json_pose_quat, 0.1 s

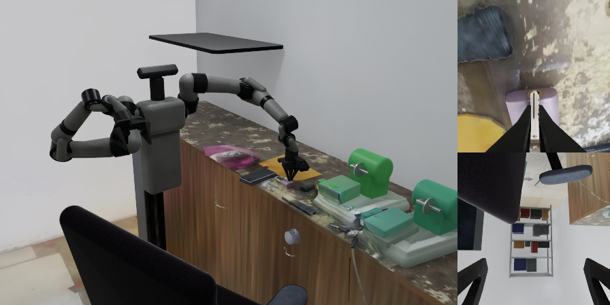R 318 -255 309, 79 -1 -61, 1 100 -1, 89. L 437 402 38, 0 -1 -100, -25 -97 1, 7. Base. Camera 1629 -921 801, -73 60 -34, 63 77 0
{"right": {"position": [0.318, -0.255, 0.309], "rotation": [0.441, 0.005, 0.897, -0.005], "gripper": 0.089}, "left": {"position": [0.437, 0.402, 0.038], "rotation": [0.006, 0.992, -0.124, -0.001], "gripper": 0.007}, "base": [0.000, 0.000, 0.000]}

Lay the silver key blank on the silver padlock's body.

{"right": {"position": [0.318, -0.255, 0.308]}, "left": {"position": [0.437, 0.400, 0.036], "rotation": [0.008, 0.992, -0.124, -0.001], "gripper": 0.001}, "base": [0.000, 0.000, -0.001]}
